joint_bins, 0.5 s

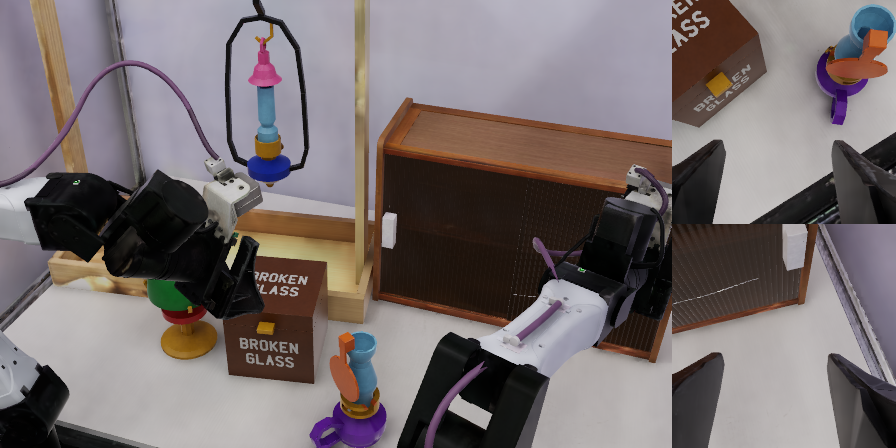R joints -20 60 49 -8 -2 -1, 340 -420 255, 90 -29 -34, -30 -95 0, 60. L joints -79 62 65 -45 -40 -29, 148 50 275, 74 -44 -51, -52 -86 -1, 60. Camera -545 -301 884, 79 26 -55, 31 -95 0

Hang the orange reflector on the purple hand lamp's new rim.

128 128 128 128 128 128 179 127 128 128 129 127 129 178
